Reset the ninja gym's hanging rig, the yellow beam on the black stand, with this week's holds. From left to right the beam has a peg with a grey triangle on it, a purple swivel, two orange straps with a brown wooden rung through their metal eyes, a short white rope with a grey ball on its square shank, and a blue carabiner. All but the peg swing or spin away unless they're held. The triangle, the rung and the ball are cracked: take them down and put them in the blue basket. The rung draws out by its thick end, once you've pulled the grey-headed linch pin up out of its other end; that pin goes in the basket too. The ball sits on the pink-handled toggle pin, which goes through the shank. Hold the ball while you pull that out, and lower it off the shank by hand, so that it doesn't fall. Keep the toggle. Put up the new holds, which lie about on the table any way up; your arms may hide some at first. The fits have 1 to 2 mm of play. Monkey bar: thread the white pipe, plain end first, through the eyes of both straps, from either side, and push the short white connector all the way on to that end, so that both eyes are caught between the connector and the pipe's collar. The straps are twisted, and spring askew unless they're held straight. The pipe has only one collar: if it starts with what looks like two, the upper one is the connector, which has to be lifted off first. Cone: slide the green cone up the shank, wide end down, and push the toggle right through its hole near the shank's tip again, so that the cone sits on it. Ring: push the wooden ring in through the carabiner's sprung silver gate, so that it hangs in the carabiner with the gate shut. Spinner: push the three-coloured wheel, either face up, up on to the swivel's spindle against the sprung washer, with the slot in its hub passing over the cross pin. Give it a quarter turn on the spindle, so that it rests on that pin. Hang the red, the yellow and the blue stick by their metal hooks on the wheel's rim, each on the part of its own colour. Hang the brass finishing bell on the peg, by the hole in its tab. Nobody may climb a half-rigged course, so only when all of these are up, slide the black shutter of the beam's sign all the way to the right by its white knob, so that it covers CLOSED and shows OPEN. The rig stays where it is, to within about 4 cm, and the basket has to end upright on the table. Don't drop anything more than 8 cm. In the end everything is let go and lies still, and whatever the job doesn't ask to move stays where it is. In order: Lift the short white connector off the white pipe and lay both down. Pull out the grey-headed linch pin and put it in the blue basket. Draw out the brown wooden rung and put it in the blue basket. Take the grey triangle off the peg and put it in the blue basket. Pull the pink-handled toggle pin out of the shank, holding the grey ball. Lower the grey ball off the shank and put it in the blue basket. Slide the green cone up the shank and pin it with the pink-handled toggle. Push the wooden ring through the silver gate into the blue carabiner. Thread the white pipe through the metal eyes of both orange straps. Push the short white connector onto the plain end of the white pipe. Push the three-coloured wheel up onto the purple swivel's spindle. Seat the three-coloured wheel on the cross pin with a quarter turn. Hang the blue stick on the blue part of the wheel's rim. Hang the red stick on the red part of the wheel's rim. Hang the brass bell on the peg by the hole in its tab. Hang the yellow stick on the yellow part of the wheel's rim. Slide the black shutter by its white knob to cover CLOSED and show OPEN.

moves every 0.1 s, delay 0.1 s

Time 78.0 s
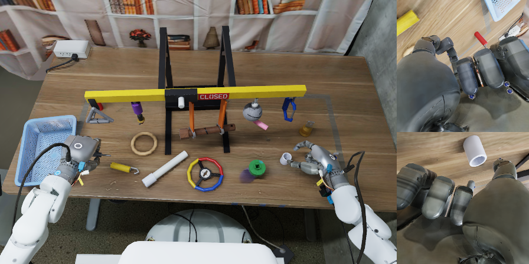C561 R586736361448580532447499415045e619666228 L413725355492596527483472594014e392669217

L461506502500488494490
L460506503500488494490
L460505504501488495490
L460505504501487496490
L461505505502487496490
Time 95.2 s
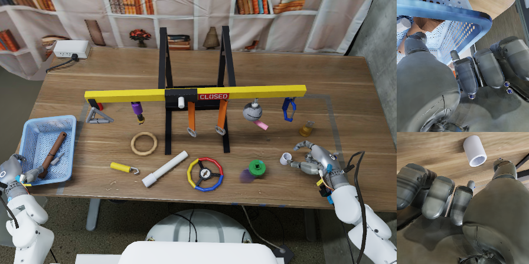C561 R586736361448580532447499415045e619666228 L355740351495589546409477535051e408685219

hold
hold
L499486499
L500470499
L499459502
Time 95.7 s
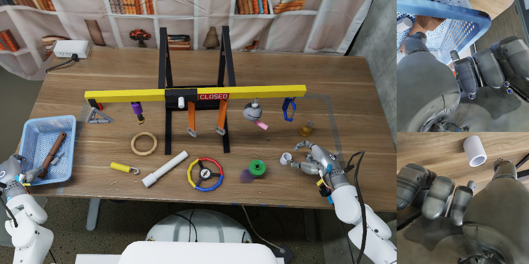C561 R586736361448580532447499415045e619666228 L355736350496589545409478534051e407684218

L500458502
L507461502502504499500
L514463504504507497500
L523467504506510495500
L531468505508513494500
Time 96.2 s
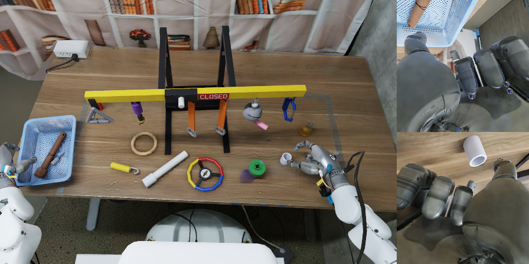C561 R586736361448580532447499415045e619666228 L361718352504587550411480542051e405679213

L533471504508515494500
L532471504508515494500
L532471504508514493500
L533471505508514493500
L533471505508515494500
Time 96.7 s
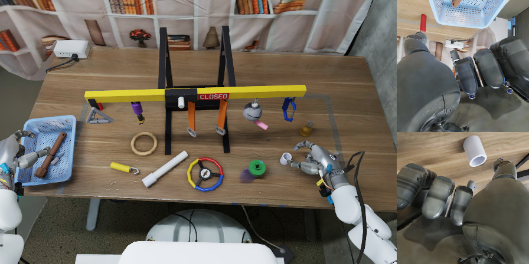C561 R586736361448580532447499415045e619666228 L380703355530576557423484562051e405676208

L532472505508515494500
L531474505507514493500
L532474507508515493500
L532473508508515494500
L532474507508514493500
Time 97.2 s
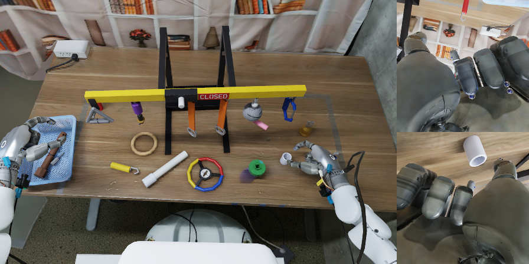C561 R586736361448580532447499415045e619666228 L399689358555563555441483579051e403676210

L533473507508515493500
L534474508508515493500
L528485510506510495500
L522497510503506497500
L517502508501504498500
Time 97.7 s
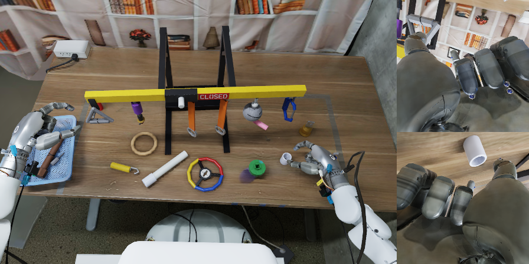C561 R586736361448580532447499415045e619666228 L415679362572550548456479587051e400678218

L509500505
L506502505
L506504505
L507505505
L506504505
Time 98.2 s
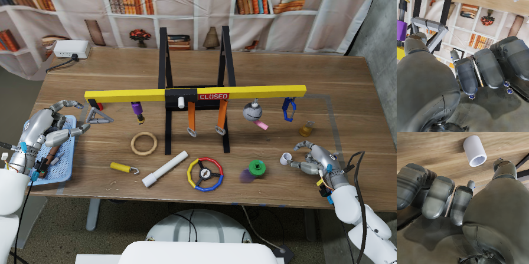C561 R586736361448580532447499415045e619666228 L418681364573550547457479588051e400679220

L506503505
L506503504
L506503504
L505502503
L503500502
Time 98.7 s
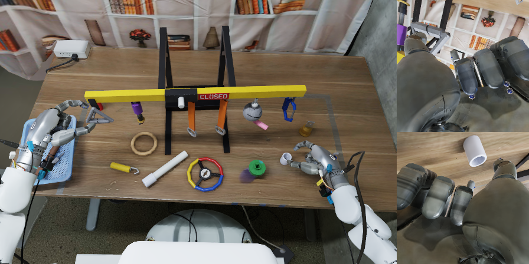C561 R586736361448580532447499415045e619666228 L421683365573550547457479588051e400680221

hold
hold
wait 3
L501501501500504498478
L503501501499508497478
L499503501499505498493
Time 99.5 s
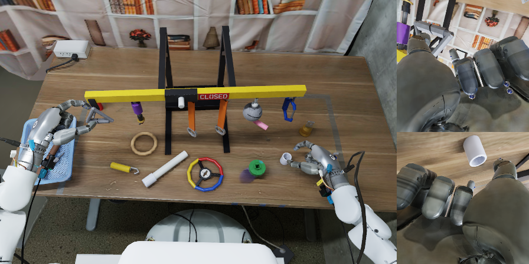C561 R586736361448580532447499415045e619666228 L422682365577548543462480590031e399680223

L498503501
L499502500
hold
hold
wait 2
L499501500499500500468
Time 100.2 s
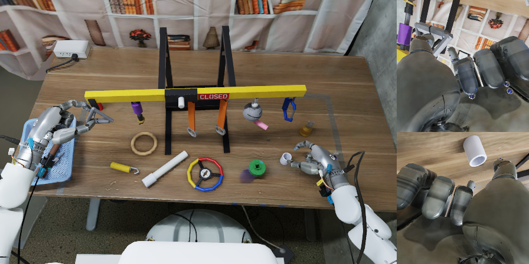C561 R586736361448580532447499415045e619666228 L422682366577548542463480591031e398680225

L500501500499500500468
L499500500500500500495
L499500500500500500495
L499501500500499500495
hold
hold
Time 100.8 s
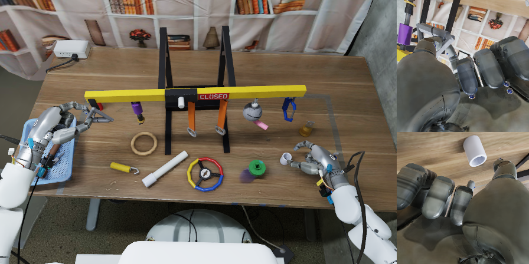C561 R586736361448580532447499415045e619666228 L422682366577548542463481591008e398680224

hold
hold
L500494497
L500488494
L501488484
L503490475
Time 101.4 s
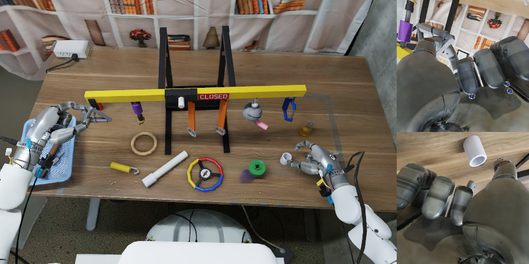C561 R586736361448580532447499415045e619666228 L421680363577548543462481590008e399678221

L500502470498500500495
L496510470496499500495
L491520474493497500495
L489525478492497500495
L488527480491497501495
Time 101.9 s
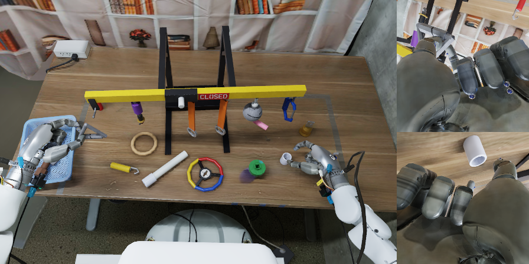C561 R586736361448580532447499415045e619666228 L418686350575551541458489590008e402674209

L485528482490496501495
L483528484490495500495
L485525486491496500495
L483525491489495500495
L478527495486494500495
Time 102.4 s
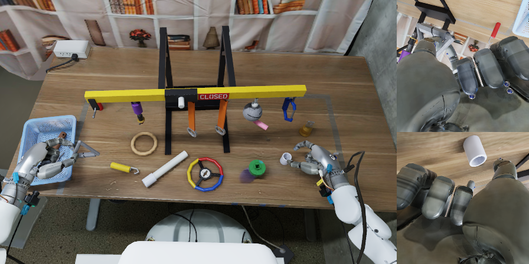C561 R586736361448580532447499415045e619666228 L408701343571559538450505587008e403670204

L486516498490496500495
L487512502491496501495
L483516505488495500495
L478518509485494500495
L476517513484494500495
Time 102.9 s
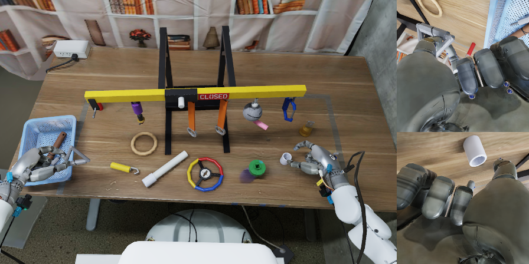C561 R586736361448580532447499415045e619666228 L397712344568567531441525577008e398667206

L487507510491497501495
L485508511491496501495
L479515512487494500495
L486509511491496500495
L485510511490496500495
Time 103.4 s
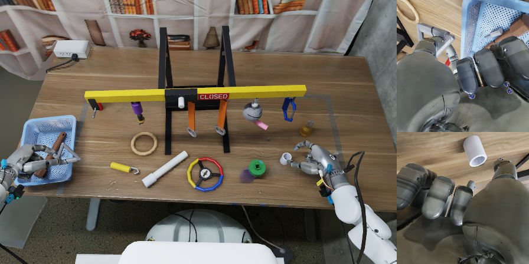C561 R586736361448580532447499415046e619666228 L387718349564573523434538565008e390664216

L480516513486494500495
L485509511491496501495
L487507512491496500495
L482513513487495499495
L475510521485494501495
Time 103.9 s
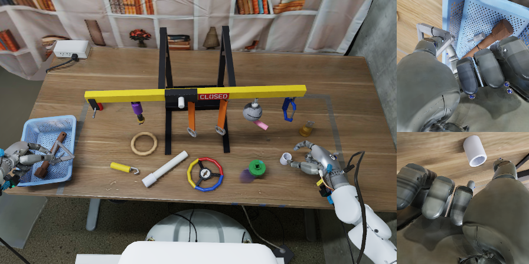C561 R586736361448580532447499415046e619666228 L378724353563576513429551548008e383660230

L473508524484493501495
L483504518489495501495
L486500517492496501495
L487500518491496499495
L483496522490496501494
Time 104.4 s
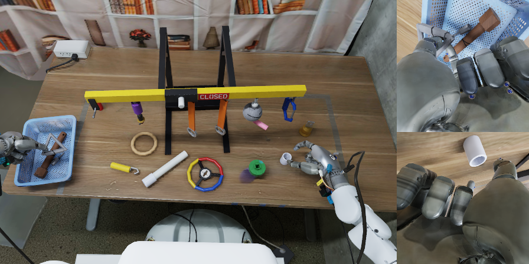C561 R586736361448580532447499415046e619666228 L369726364562578502425559528008e378653255

L481495523490496501494e501489548
L480501524490496501494e506501551
L484506529490495500494
L491517522493497499494
L497522515496498499494
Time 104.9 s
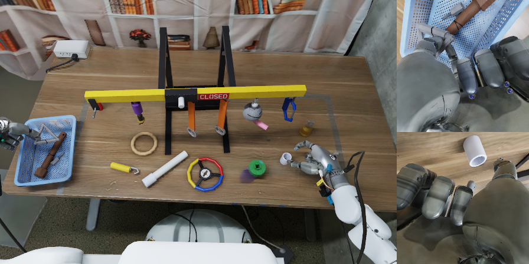C561 R586736361448580532447499415046e619666228 L360728373561579495422561515008e379651273

L500521507
L501517502
L500514501
L500512500
L500511499
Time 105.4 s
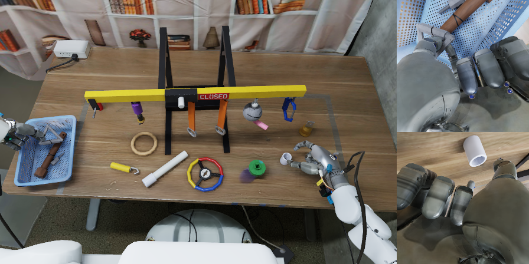C561 R586736361448580532447499415046e619666228 L360737375562579495422562513008e382655279

L500509500
L500509500
L501509500
L500508500
L500506500
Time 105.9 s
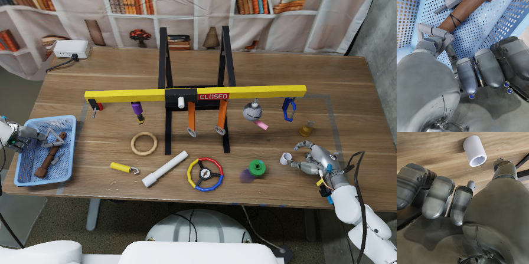C561 R586736361448580532447499415046e619666228 L360741375562579495422562513008e383657280

L500504500
hold
hold
hold
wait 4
R500500500500500500489 L500500500500500500540
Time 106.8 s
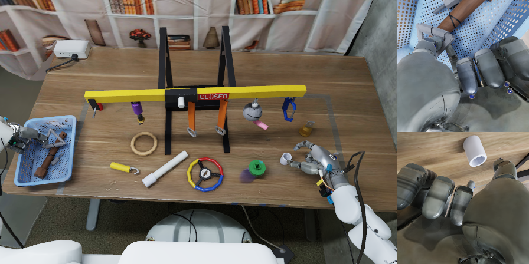C561 R586736361448580532447499415046e619666228 L360742375562579494422562513008e384657280

R500500500500500500489 L500500500500500500540
L500500500500500500540
L500500500500500500540
L500500500500500500530
L500500500500500500512
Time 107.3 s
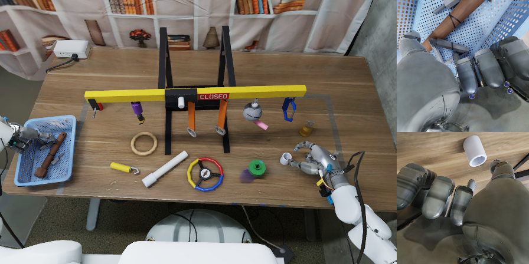C561 R586736361448580532447499415036e619666228 L360742375562579494422562513077e383657280

hold
hold
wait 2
L500485500
L500470500
L500474501
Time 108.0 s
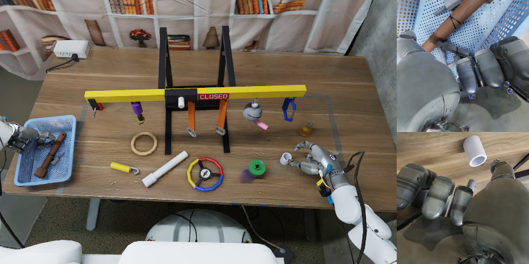C561 R586736361448580532447499415036e619666228 L360737374562578494423562513078e383655279

L501472502
L503468499
L505467496502504504500
L511473492504507507500
L519486482504510510500e491493464
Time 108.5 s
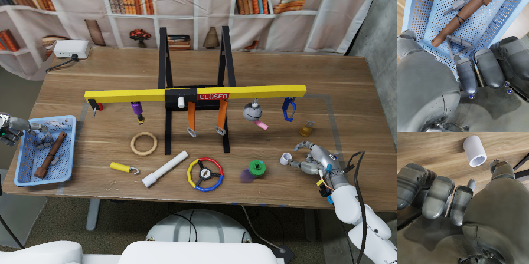C561 R586736361448580532447499415036e619666228 L362724373558581494421558518078e379649273

L522493477505512512500e493499458
L527496475506514512500
L527494474506514512500
L527495473506514512500
L528496473506514512500
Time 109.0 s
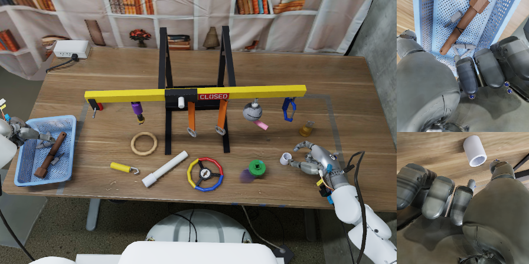C561 R586736361448580532447499415036e619666228 L372720362536593493416535541078e377649254

L529497473505514512500e504513460
L529496474506514512500e505510461
L532498474505514510500
L530498473505514511500
L530497475505513511500
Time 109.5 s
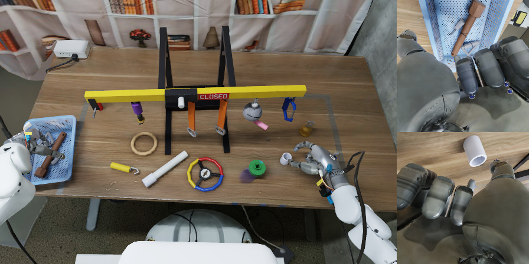C561 R586736361448580532447499415036e619666228 L383718351512599499423510563079e378651235

L531499475505513511500
L531498479505513511500
L533500479504513510500
L536499481504513511500
L539500481504513511500
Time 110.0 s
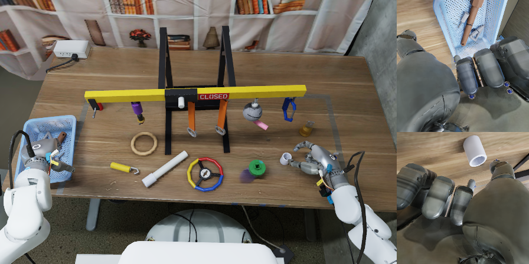C561 R586736361448580532447499415036e619666228 L396714343490599510439486578079e379647225

L529503487501509506500
L529504489501509506500
L532496494504511510500
L532500493502509507500e498502510
L531503493501509506500e499507514
